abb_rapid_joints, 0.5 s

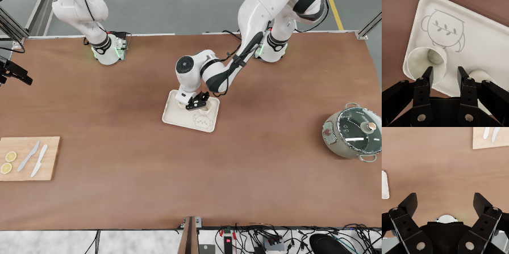R joints 0 -7 -5 -95 1 86 0, 503 -565 488, -3 2 -100, -9 -100 -2, 88. L joints -35 33 -20 -99 17 120 -71, 408 49 116, -3 15 -99, 16 -97 -16, 42. Camera 862 20 1039, -33 -1 -94, 0 100 -1
T_ROB_R: MoveAbsJ [-0.1,-6.8,-4.8,-94.8,0.5,86.3,0.3], vmax, fine, tool0;
T_ROB_R: g_MoveTo 88.0;
T_ROB_L: MoveAbsJ [-34.8,32.6,-19.6,-98.6,16.7,120.1,-71.0], vmax, fine, tool0;
T_ROB_L: g_MoveTo 41.6;

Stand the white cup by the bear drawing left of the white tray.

T_ROB_L: MoveAbsJ [-35.1,33.4,-19.1,-98.7,17.3,121.1,-71.5], vmax, fine, tool0;
T_ROB_L: g_MoveTo 41.9;
